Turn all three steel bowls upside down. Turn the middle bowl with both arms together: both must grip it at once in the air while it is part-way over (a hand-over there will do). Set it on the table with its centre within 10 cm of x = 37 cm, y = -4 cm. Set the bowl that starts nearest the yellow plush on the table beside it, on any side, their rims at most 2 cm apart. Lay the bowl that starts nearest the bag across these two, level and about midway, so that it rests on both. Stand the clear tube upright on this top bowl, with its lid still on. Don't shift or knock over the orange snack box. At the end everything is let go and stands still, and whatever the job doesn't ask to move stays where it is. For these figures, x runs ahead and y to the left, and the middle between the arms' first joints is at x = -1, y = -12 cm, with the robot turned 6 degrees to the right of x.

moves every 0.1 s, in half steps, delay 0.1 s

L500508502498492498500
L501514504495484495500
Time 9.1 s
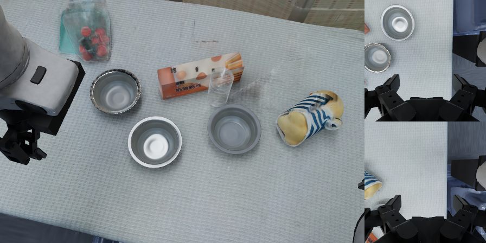C568 R570623256500600496474496404085e540536144 L448622291499600497473497404085e420535179

L502534512486464490493
L505552517479444483493
L507578527470424477486
L506596537463410472492
L507606543459402470486
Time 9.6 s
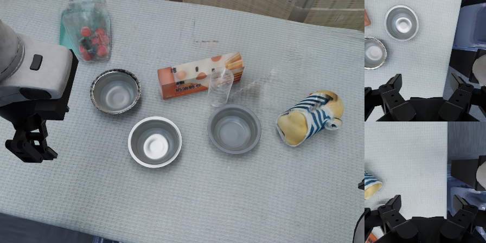C568 R570623256500600496474496404085e540536144 L449629292511599489505489401072e422533186

L506608548455398471492
L506606550455396471485
L506602550455396471492
L506600550457396471485
L506600548457396471492
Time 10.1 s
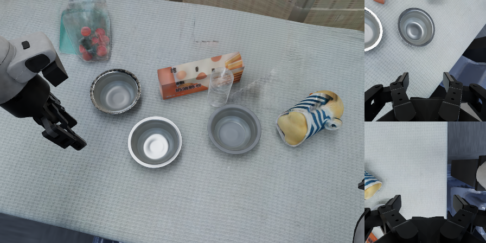C568 R570623256500600496474496404085e540536144 L451646298542589482557459428056e425528207

L504600548457398473485
L503602544457400473492
L508604537460410478487
L513604530464422482494
L520594521471442487495
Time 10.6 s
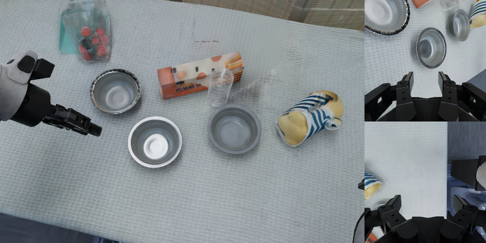C568 R570623256500600496474496404085e540536144 L453662306565576496574435482036e426529226

L527584514478460491500
L528564508487478496500
L528548508492488499500
L518532509496494501500
L510522511
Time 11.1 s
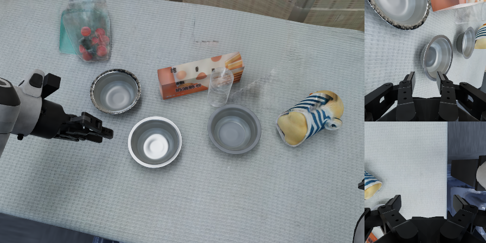C568 R570623256500600496474496404085e540536144 L457671306569573500573431500036e428531236

L504518512
L502518510
L502518510
L502518510
L502518510
L501518508
L501518508
L503518506
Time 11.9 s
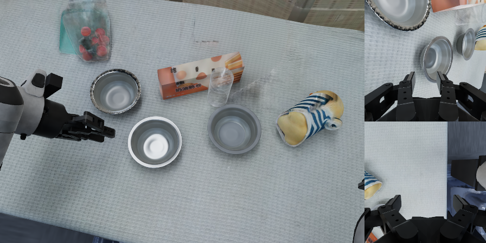C568 R570623256500600496474496404085e540536144 L458672307569573500573431500036e429532237

L503516506
L503514506
L503512506
L503512506
L503512506
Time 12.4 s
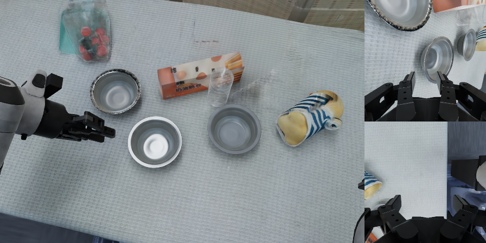C568 R570623256500600496474496404085e540536144 L458672307568573500573432501036e429532237

L503510504
L503510504
L503510504
L503508504
L501508504
L500508502
L500508502
L500508502
L500508502
L500508502
L507512503
L511514502
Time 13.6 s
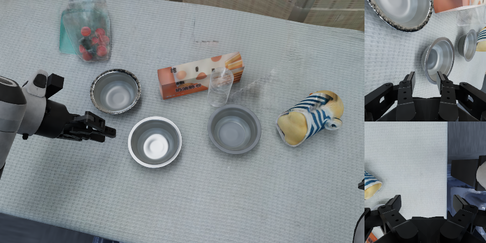C568 R570623256500600496474496404085e540536144 L458673308568573500573432501036e429532239

L521524503
L531530501
L541540501
L547548502
L545548503
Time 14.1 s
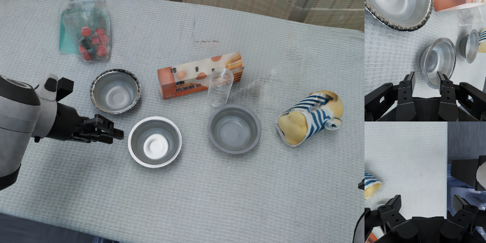C568 R570623256500600496474496404085e540536144 L463677308569573501573431501036e431534243

L541546503
L529536505
L521528507
L512516508
L507508507
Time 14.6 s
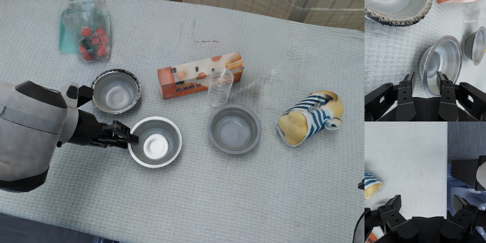C568 R570623256500600496474496404085e540536144 L470685307568573500573432501036e435537250

L503502506
L501498506
L501496504
L501496504
L501496504
L501496504
L501496504
L500496502
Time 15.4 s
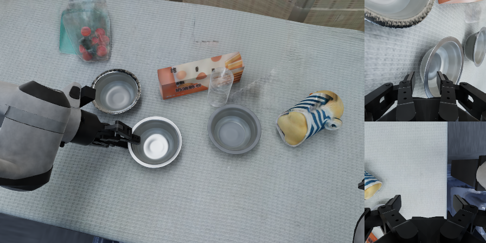C568 R570623256500600496474496404085e540536144 L471686308568573500573432501036e436538251

hold
hold
hold
L500498500502500500464
L500498500502500500464
L500498498500500500464
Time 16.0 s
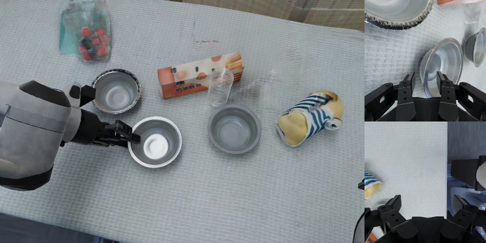C568 R570623256500600496474496404085e540536144 L471686308568573500573432501028e436538251

L500498498500500500479
L500498498500500500492
L500498498500500500492
L500498498500500500492
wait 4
R493502507497498507500 L497490496
R484504515496496511500 L493482497
R463510533490488526493 L488460498
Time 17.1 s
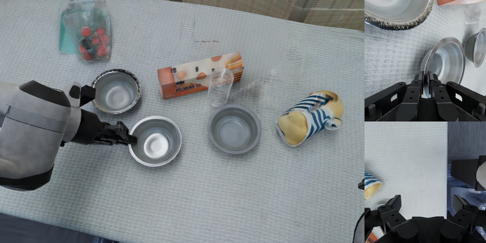C568 R569623256500600496474496404085e541535146 L471686308568573501573432501008e435538250

R442516550483480541493 L479440497
R423524572473474557485 L472414492492500503492
R413532588467470566492 L469396485485498505492
R410538602463466571485 L479390471467496508492
R411542608462464573492 L491392459455494510492
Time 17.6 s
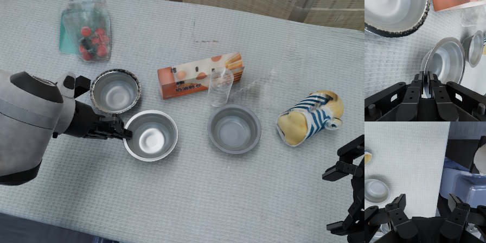C568 R557624263473596488488485402070e547531158 L468679310566575498575434503008e434535245

R411542610462464573485 L503404447438492517492
R411540610464462573492 L508416442427492522492
R411538610466462573485 L513426445417492526492
R411534610466462573492 L514432451414492531492
R410534606468464572486 L515438455412492533492
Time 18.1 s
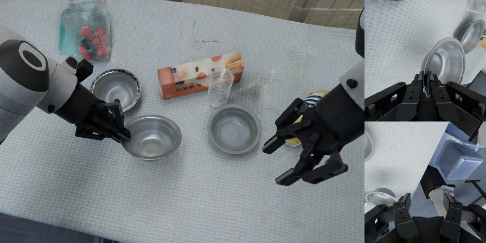C568 R537629281437566459524466409047e554533203 L472661301559574468580451534008e432532236

R412534604469464570493 L513446457411494535492
R417536583476468561489 L509454460411494535492
R423534564478474552500 L506460463409496536492
R439526535486482539500 L504460465409496538492
R453516510491488528500 L502458465407498538492
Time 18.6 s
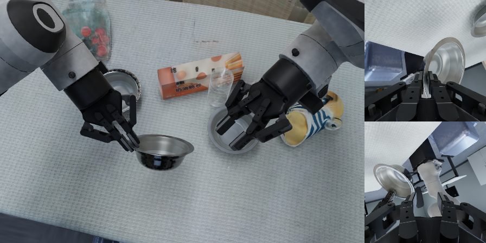C568 R520636293429535439551465421036e555549232 L478648293552556436582488556008e434535244

R471504497497494517500 L499462470415500537492
R480494491498498512500 L495464472422502533492
R491490493499500508500 L491472481442502528492
R495490495499500508500 L488476488455502522492
R497492494499500508500 L487482494470502517492
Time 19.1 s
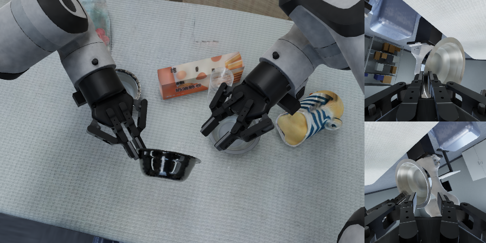C568 R516638293429531436555467423036e555553237 L481643287547532418580524555008e437541255

R497492494499500508500 L486484498480502512492
R497492494499500508500 L486486500488502510492
R497492494499500506500 L486486500489502508492
R497492494499502506500 L486488500489502508492
R497492494499502506500 L486488498489502508492
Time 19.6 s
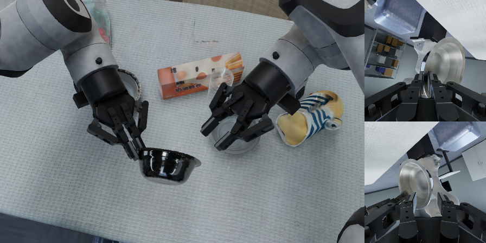C568 R516637293429530436555467423036e555553237 L481642287546529416580528554008e438542257

R497492494499502506500 L486488498491502508492
R497492494499502506500 L486488498491502508492
R497492494499502506500 L486488498491502508492
R497492494499500506500 L486488498491502508492
R499494494 L486488498491502508492
R499496496 L486492500493502507492
R498496498 L484496503495502505492
R498496498 L486500502
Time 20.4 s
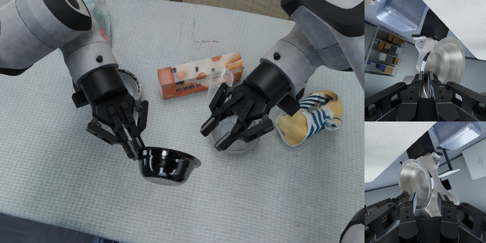C568 R516637293428529436555468423036e555553237 L481640287546527416579531553008e438542257

L486502500
L486504500
L486504500
L486504500
L488504500
L488504500
L488502500
L488502498
L488502498
L488502498
L488502498
R497502494 L488502498
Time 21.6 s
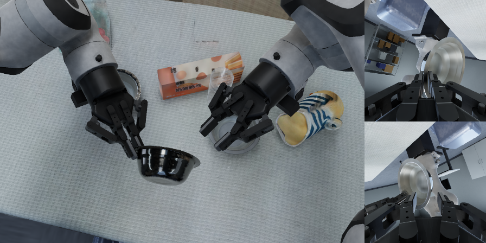C568 R515636293428528436556468423036e555553237 L480641287546527415579532553008e438542258

R494504489 L492502499
R484508478498498500500 L494502501
R476514467496496501500
R467518461
R464522457498496498500
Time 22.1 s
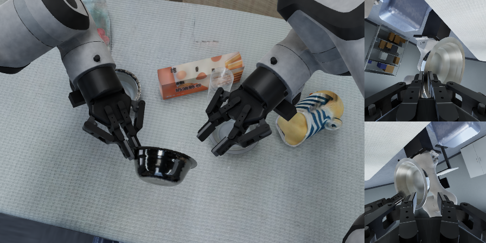C568 R514637289429526435557468425036e555552236 L479641287545527415579532552008e437542258

R466522465
R471520472
R477516484503500495500
R482514491503500495500
R489512498505502495500
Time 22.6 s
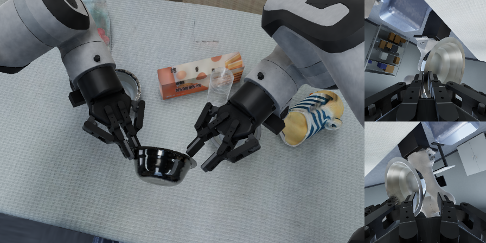C568 R509638283430523432559466427036e553551235 L479641287545527415579533552008e438543258

R492512503505502495500
R493512505505502495500
R495512505505502495500
R495512505505502495500
R495512505503502495500
R495512505503500495500
R495512505
R495512505503500495500
R495512505503500495500
R495512505503500495500
R495512505
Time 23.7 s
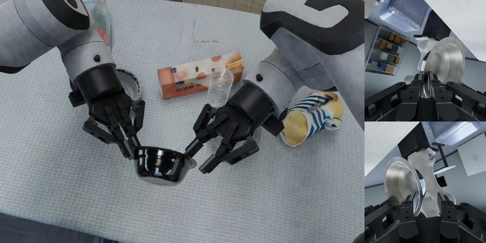C568 R508639283430524433559467426036e553550234 L479641287545527415579533552008e438543258

R496510503
R500506502
R502504502
R504504501
R504504501
R504504501
R504504501
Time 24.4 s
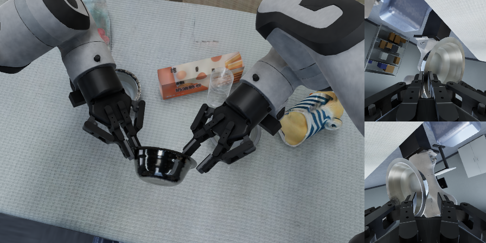C568 R507639283430525433559467426036e553550234 L479641287545527415579533552008e438543258

hold
hold
hold
hold
R500500500500500500464
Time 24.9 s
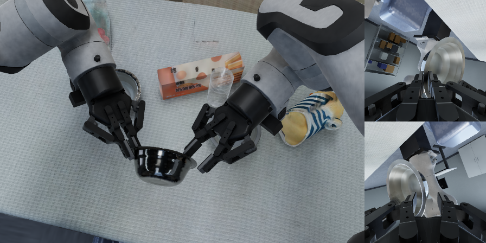C568 R508640283430526433558466426036e552550234 L479641287545527415579533552008e438543258

R500500500500500500464
R500500500500500500465
R500500500500500500481
R505500495498498500493
R505500495500498500493
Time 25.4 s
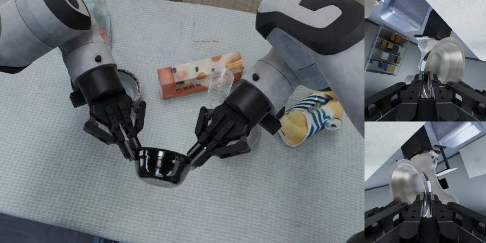C568 R507640284430526434558467425007e552550234 L479641287544527414579533551008e438543258

R505500495498498500493
R505500495
R505500495
R505500495
R505500495
R505500495
R505500495
R505500495
R505500495
R505500495
R505500495
R505500495
R505500495
R505500495
R505500495
R505500495
R505500495
R505500495
R505500495
R505500495
R505500495
R505500495
R505500495 L498500502500498500528
R505500495 L498500502500498500528
R505500495 L498500502500498500528
R505498495 L500500502500500500518
R504498497 L506500497500500500505
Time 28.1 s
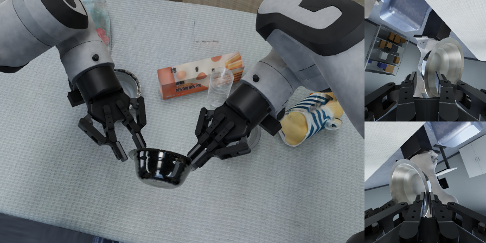C568 R507640283430526434558466425007e552550234 L478641288546527415579533552036e437543258

R504496499 L507500495
R502496500 L509502494
R502496500 L509502494
R502496500 L509502494
R502496500 L509502494
R502496500 L509502494
R502496502 L509502494
R502496502 L508500499
R503496504 L504500501
R503496504 L495494517
